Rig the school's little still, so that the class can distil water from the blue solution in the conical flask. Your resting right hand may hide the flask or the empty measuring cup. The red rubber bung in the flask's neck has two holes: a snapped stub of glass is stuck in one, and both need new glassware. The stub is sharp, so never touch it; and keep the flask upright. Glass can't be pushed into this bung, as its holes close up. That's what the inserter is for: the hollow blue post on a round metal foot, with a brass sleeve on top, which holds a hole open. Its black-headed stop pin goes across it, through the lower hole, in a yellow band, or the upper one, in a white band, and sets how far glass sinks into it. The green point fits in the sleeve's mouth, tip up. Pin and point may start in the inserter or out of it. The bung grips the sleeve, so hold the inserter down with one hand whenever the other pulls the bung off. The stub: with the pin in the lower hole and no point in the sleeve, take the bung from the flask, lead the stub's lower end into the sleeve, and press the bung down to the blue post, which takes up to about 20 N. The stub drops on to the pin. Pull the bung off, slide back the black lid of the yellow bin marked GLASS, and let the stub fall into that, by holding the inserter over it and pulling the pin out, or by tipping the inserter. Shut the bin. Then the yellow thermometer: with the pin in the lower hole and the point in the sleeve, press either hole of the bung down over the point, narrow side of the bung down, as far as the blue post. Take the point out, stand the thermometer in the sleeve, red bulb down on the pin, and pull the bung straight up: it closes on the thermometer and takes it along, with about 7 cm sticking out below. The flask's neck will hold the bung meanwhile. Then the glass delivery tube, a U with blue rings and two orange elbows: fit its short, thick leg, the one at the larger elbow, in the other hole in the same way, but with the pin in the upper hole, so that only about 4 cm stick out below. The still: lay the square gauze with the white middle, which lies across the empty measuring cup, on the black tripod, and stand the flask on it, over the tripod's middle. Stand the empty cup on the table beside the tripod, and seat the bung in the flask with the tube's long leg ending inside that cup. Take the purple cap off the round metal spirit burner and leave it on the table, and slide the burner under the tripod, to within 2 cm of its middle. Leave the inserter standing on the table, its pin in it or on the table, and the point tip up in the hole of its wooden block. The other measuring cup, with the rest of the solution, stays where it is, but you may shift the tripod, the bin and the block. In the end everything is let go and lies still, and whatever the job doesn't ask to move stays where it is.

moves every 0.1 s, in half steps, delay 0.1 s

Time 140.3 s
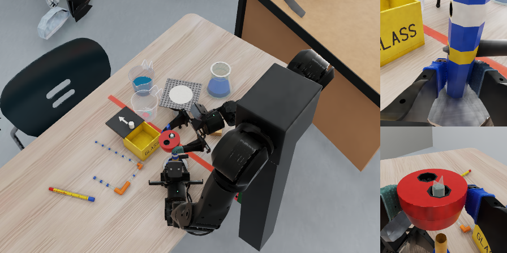C556 R485754412412509453452500588061e583731445 L489794420497520598600500503022e509739349

R520472538503520500490 L512522490490502498490
R533498556502532499490 L512522490490502498490
R541522570501538494490 L511522488489502499490
R540518571500538497490 L511522488489502499490
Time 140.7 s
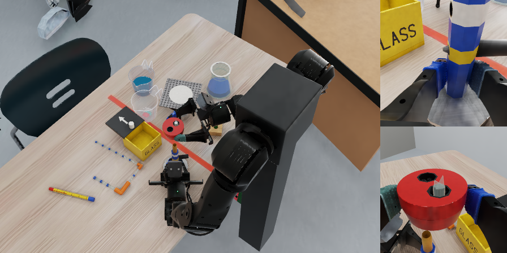C556 R489750422405508471471499596061e590728445 L489794420498520598600500503022e509739349

R527514545502524499490 L512522490490504498490
R528516544503524497490 L512522490490504498490
R534516560502532499490 L512522490490502498490
R529518546502524496490 L512522490490502498490
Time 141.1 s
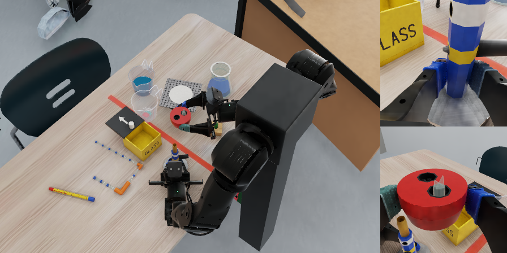C556 R494751433401506492492499600061e596727443 L489794420498520598600500502022e509739349

R529516546502524496490 L512522490490502498490
R534516558502532499490 L511522488490502498490
R528516544502524496490e520498481 L511522488490502498490
R529518546502524496490e519500479 L511522488489502499490
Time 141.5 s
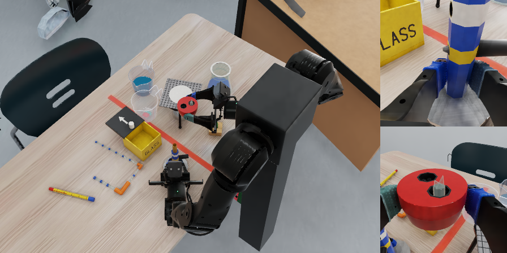C556 R498752442401506510510498600061e599726440 L489794420498520598600500502022e509739349

R535518559500532497490 L512522490490502498490
R528516544500524497490 L512522490490502498490
R528518544502524496490 L512522490490504498490
R534518558502532499490 L511522488490504498490
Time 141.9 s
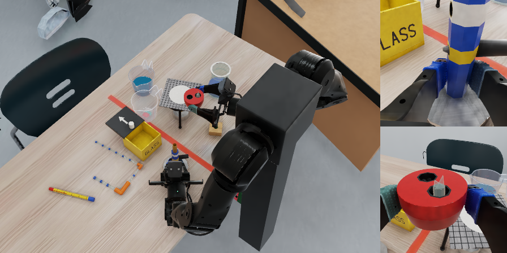C556 R503753452404505527527498596061e602726437 L489794420497520598600500503022e509739349

R528518544500524497490 L511522488489502499490
R528518541502524496490 L512522490489502499490
R534516555503532497490 L512522490490502498490
R528516544500524497490 L512522490490502498490
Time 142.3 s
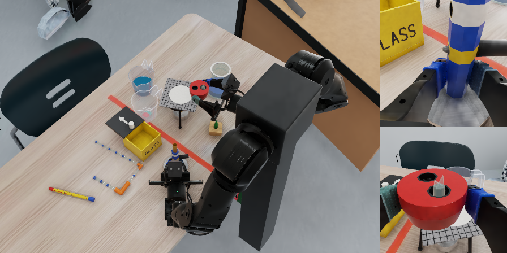C556 R508754463412503547547499588061e602727434 L489794420498520598600500503022e509739349

R528516544500524497490 L512522490490502498490
R535516556500532497490 L511522488490504498490
R530516543502526496490e496512470 L511522488490504498490
R530516543502524496490e494514467 L510522490489502499490
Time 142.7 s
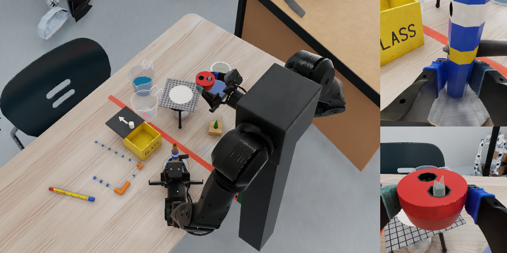C556 R512755473422502563563499578061e600730431 L489794420498520598600500502022e509739349

R537520555500532497490 L510522490489502499490
R531518544499524496490 L512522490490502498490
R528516544500524497490 L511522488490502498490
R532510559502532499490 L511522488490502498490
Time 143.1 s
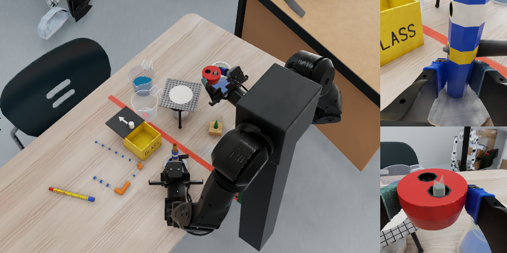C556 R518758481434503575575500566061e597733426 L489794420498520598600500502022e509739349

R527510545502526496490e476518473 L511522488490502498490
R527510545503524497490e472518471 L512522490490502498490
R534514555500532500490 L511522488490502498490
R529516546499526496490 L511522488490502498490
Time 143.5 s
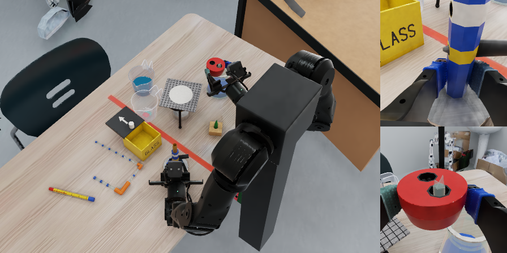C556 R523759492452503588588501548061e592736422 L489794420498520598600500502022e509739349

R520506538502520496490 L511522488490502498490
R522512536500520497490e467512485 L511522488490502498490
R526512538500520497490e463514483 L510522490490502498490
R521512529499516498490 L511522488490502498490
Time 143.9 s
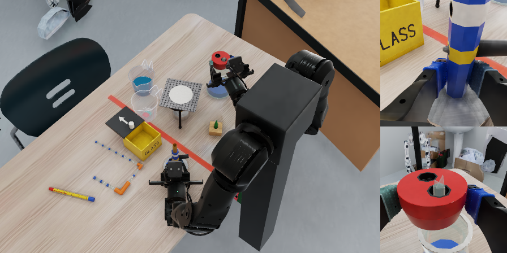C556 R527760499465502594594501535061e586738421 L489794420498520598600500502022e509739349

R512518518500510497490 L510522490489502499490
R506522508500506497490 L510522490489502499490
R505524503499504496490 L512522490490502498490
R505520503 L512522490490502498490
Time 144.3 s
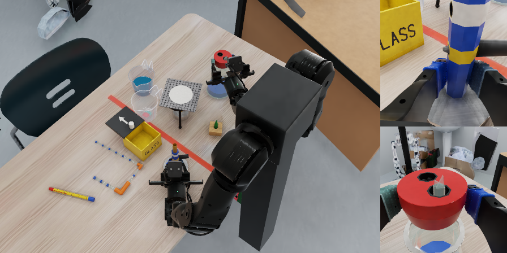C556 R528763502471502596596501529061e581740420 L489794420498520598600500502022e509739349

R504518505502504496490e482504491 L511522488490502498490
R505518503e480504491 L511522488490502498490
R504518502 L511522488490502498490
R504510502 L511522488490502498490
